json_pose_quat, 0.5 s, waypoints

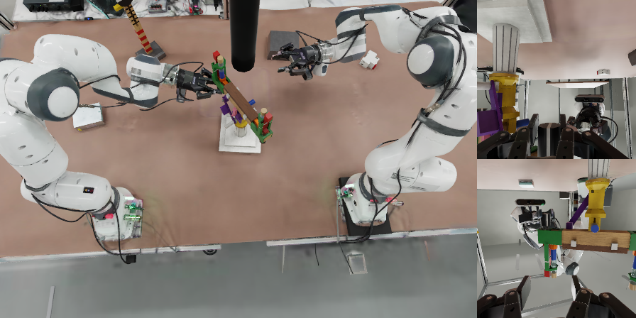R 460 -172 294, -30 94 15, -95 -30 -3, 54. L 418 53 215, -16 -95 -25, 99 -16 -1, 28. Camera -177 11 1164, 29 -1 -96, -6 -100 0
{"right": {"position": [0.460, -0.172, 0.294], "rotation": [0.455, -0.531, 0.377, 0.607], "gripper": 0.054}, "left": {"position": [0.418, 0.053, 0.215], "rotation": [0.391, 0.602, 0.515, -0.469], "gripper": 0.028}}

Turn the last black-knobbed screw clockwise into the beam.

{"right": {"position": [0.459, -0.172, 0.294]}, "left": {"position": [0.415, 0.056, 0.218], "rotation": [0.499, 0.454, 0.652, -0.347], "gripper": 0.000}}
